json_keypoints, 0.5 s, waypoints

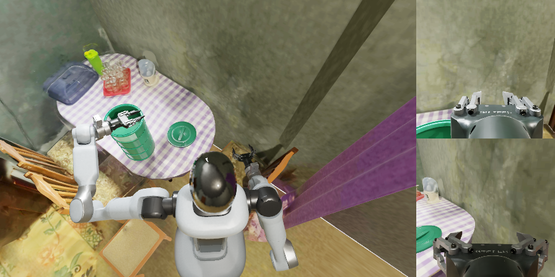R 415 -216 226, 95 16 -27, 16 -99 -3, 102. L 520 353 464, 56 -79 -25, -81 -58 0, 42. Camera -190 29 1470, 47 -3 -88, -5 -100 1
{"right": {"points": [301.5, -234.8, 258.6, 405.7, -155.5, 227.6, 425.0, -275.7, 224.3]}, "left": {"points": [452.4, 447.1, 493.9, 494.5, 334.5, 463.6, 545.1, 370.6, 463.6]}}

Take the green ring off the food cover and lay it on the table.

{"left": {"points": [518.9, 491.8, 519.4, 552.2, 385.0, 466.0, 603.7, 419.1, 465.7]}}
